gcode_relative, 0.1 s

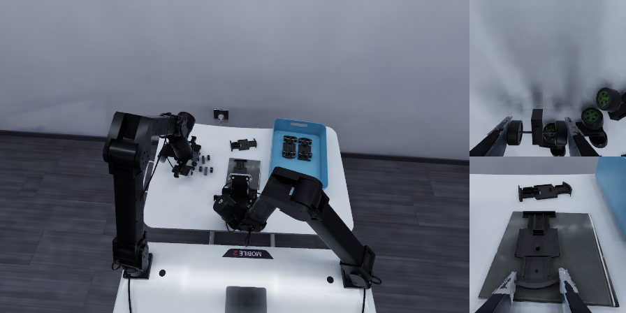R 305 25 14, 91 -1 -42, -1 -100 0, 43. L 361 204 29, -3 -14 -99, 96 -27 0, 50. Camera -169 36 938, 54 1 -84, 4 -100 1

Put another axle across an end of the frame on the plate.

T1 G91 G1 X0.0 Y0.0 Z0.0 A0.0 B0.0 C0.0 S30.8
T2 G91 G1 X-1.9 Y-9.3 Z3.6 A0.4 B0.0 C-3.6 S39.4
